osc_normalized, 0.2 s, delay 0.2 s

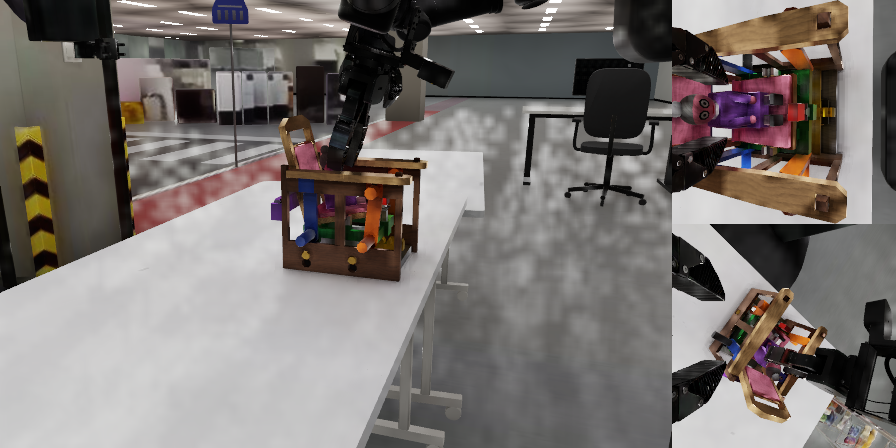R 421 -236 266, -14 68 -72, 85 46 26, 63. L 425 -46 168, 28 0 -96, 3 100 1, 55. Camera 174 842 318, 27 -92 -27, -96 -28 0

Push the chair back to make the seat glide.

[0.028, 0.018, -0.175, 0.011, -0.037, -0.092, -0.31, 0.020, 0.005, 0.093, -0.056, 0.087, 0.115, -0.15]
